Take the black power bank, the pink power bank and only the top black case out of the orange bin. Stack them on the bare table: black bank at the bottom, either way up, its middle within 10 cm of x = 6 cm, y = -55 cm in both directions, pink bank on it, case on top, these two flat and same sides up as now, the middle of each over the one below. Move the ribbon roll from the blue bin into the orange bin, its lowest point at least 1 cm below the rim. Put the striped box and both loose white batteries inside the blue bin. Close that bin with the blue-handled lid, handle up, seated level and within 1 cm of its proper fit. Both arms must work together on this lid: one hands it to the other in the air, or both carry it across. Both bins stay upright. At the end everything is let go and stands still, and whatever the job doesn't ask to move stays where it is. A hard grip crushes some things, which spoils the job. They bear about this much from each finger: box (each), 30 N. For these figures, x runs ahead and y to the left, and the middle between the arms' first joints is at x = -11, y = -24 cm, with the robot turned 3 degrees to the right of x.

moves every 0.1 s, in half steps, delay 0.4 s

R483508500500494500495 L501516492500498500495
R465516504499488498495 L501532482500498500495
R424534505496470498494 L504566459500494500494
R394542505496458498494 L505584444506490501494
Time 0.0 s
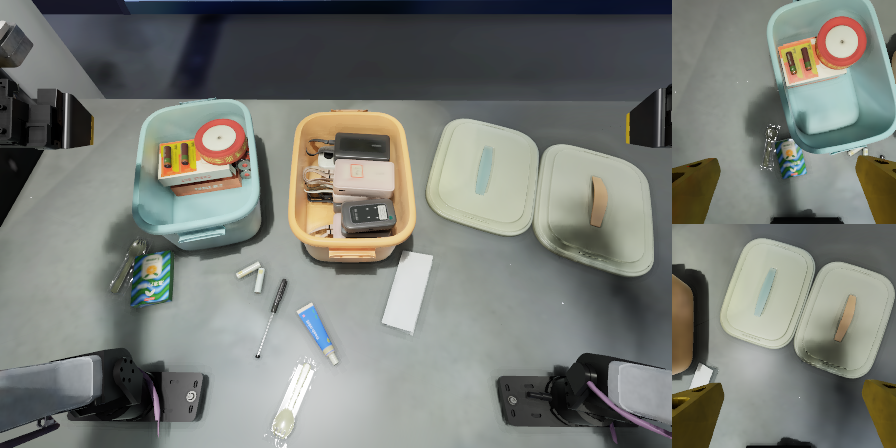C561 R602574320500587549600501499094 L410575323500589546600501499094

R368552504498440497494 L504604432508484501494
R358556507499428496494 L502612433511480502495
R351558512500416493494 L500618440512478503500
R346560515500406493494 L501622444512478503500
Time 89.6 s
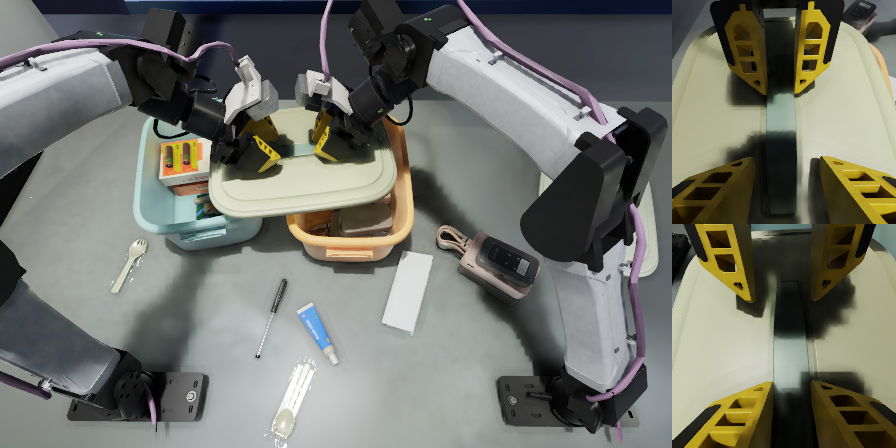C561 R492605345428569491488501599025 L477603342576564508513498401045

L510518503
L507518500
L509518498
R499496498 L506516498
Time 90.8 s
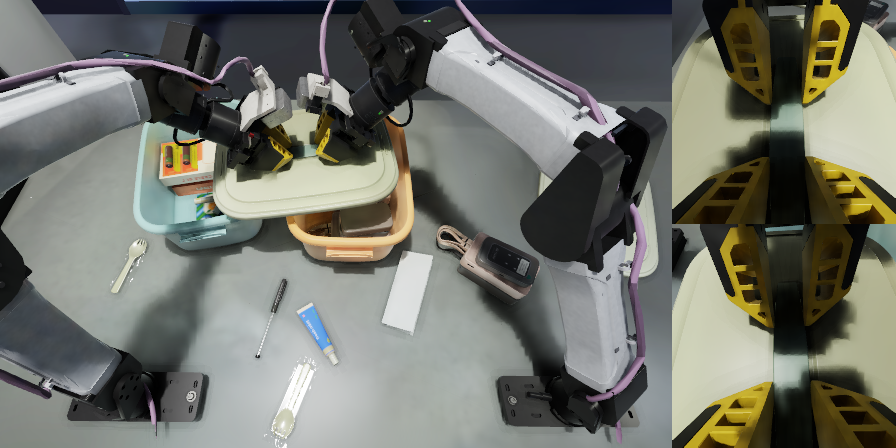C561 R493607345430570491489501599025 L481607344577563511514500401024

R496488501 L496506501
R494488499 L494506499
R494488499 L496504498
R496490501 L496504498
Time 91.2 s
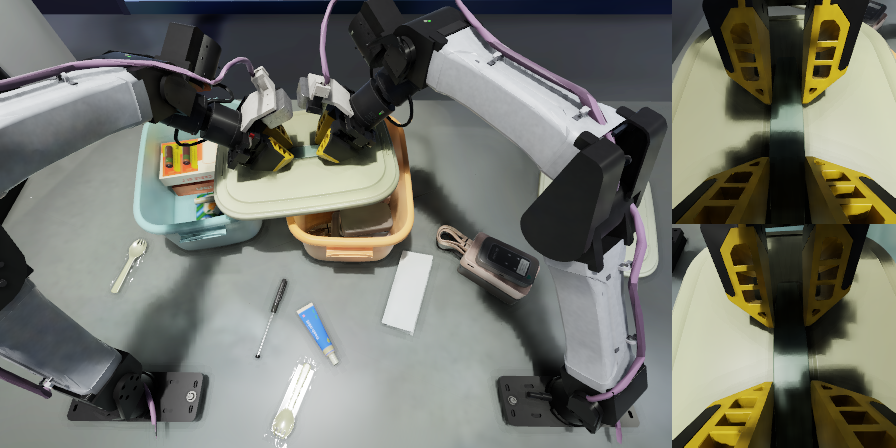C561 R493607345430571491489502599025 L481607343578562510514500401024

R496490501 L496502498
R496490501 L496502498
R496490501 L496502498
R496490501 L497504500
R496490501 L497504500
R496490501 L497504500
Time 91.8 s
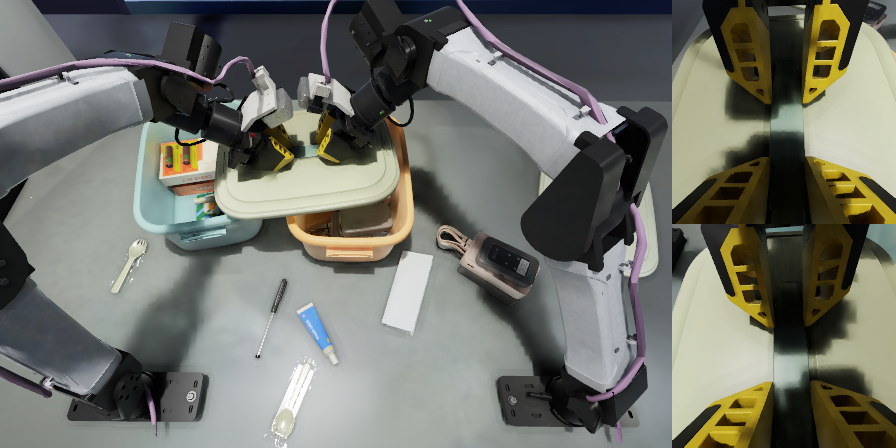C561 R493607345430571491489502599025 L481607344578562510513499401024

R496490501 L497504500
R496492501 L497504500
R496492501 L497504500
R497492502 L497504500
R497492502502498503520
R496492501502498503520
R496492501502498503518
R514532499496504485500 L511478502507504490490
R524576502488508474500 L514464502508504487490
R524592505484510469500 L514466502508504487490
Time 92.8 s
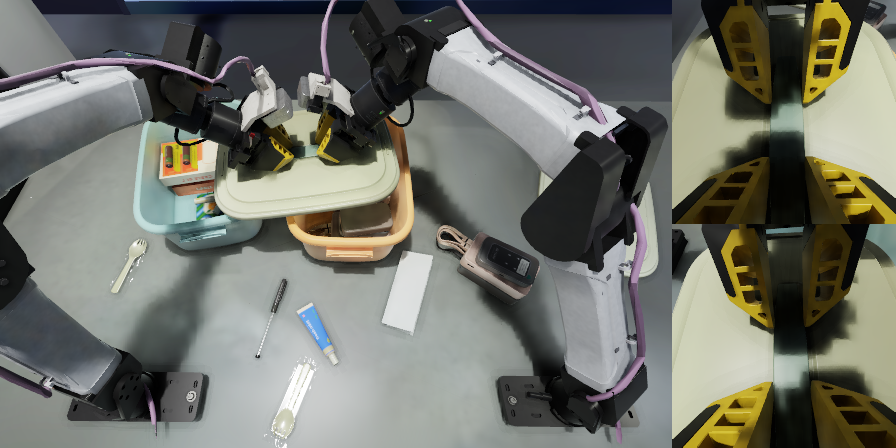C561 R492604346427568491488500599034 L480609343575565510515498401024

R535580506486510471500 L514466502508504487490
R544560509488510474500 L514466502508502487490
R573524507493510478500 L512468503508502487490
R600490507498510481500 L510470503507502490490
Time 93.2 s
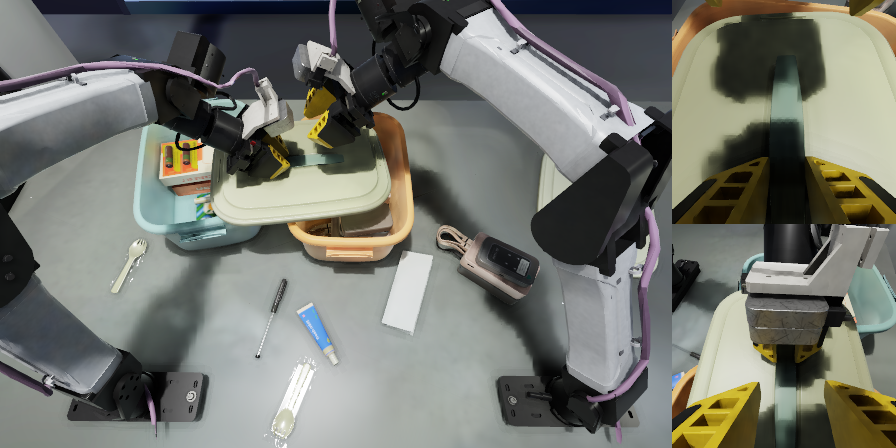C561 R490594345420560492485493599043 L479612343572568509515497401024

R625482493501522482500 L488474504507486492490
R636468475504532482500 L468480504505472496490
R642464456509546478500 L440486510503440500490
R638462461514558479500 L418488524502414503490
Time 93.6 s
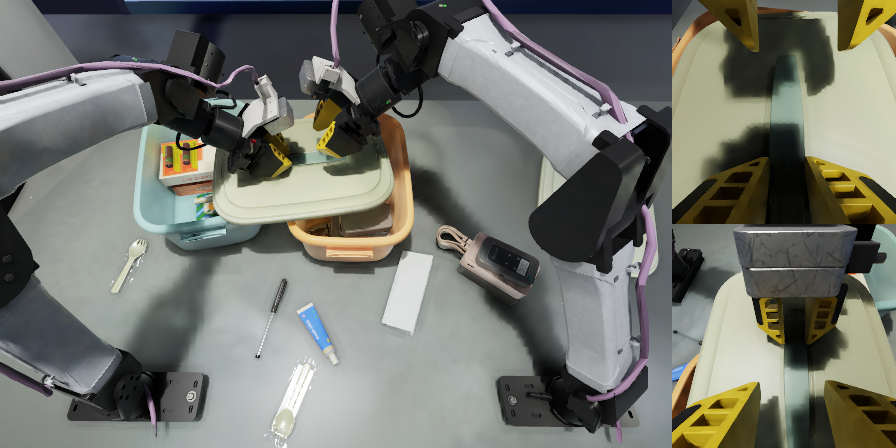C561 R495600344425565489486501599043 L480611343575566509515497401024

R645478463511572474500 L409492536505394506490
R654490472506582471500 L406488548506384508490
R659498475502590469500 L405488557506376508490
R664500472498594467500 L402488559506372508490
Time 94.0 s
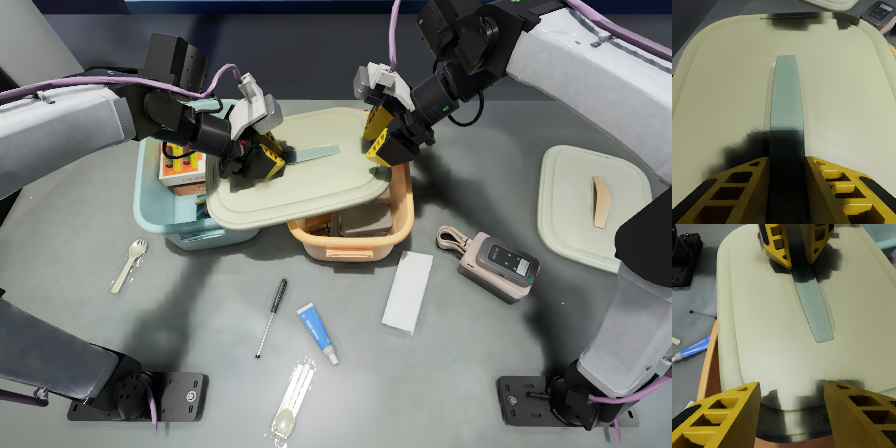C561 R513599339429570493497507600043 L477608341576563516524497403024

R668504467493594468500 L397488553506370508490
R673504460489594468500 L389488549506368508490
R675510453484590472500 L374484545507364510490
R676512445480586473500 L362484539507364510490
